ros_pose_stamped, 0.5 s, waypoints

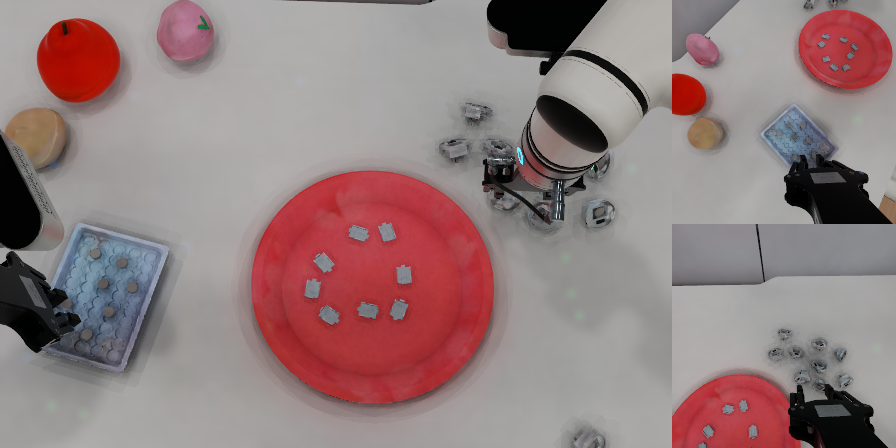R 426 -139 73, 22 -8 -97, -6 -100 7, 41. L 297 294 68, 12 -19 -97, -83 -56 1, 21. Camera 109 38 780, 36 1 -93, 2 -100 0
right_pose: {position: {x: 0.4256, y: -0.1386, z: 0.0727}, orientation: {x: 0.993, y: -0.028, z: 0.111, w: 0.038}}
right_gripper: {position: 0.0410}
left_pose: {position: {x: 0.2975, y: 0.2937, z: 0.0684}, orientation: {x: 0.878, y: -0.464, z: 0.101, w: 0.056}}
left_gripper: {position: 0.0209}

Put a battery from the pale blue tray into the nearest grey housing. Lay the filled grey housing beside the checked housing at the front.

right_pose: {position: {x: 0.4320, y: -0.1321, z: 0.0587}, orientation: {x: 0.991, y: -0.040, z: 0.115, w: 0.057}}
right_gripper: {position: 0.0406}
left_pose: {position: {x: 0.2920, y: 0.2861, z: 0.0526}, orientation: {x: 0.900, y: -0.423, z: 0.095, w: 0.045}}
left_gripper: {position: 0.0195}
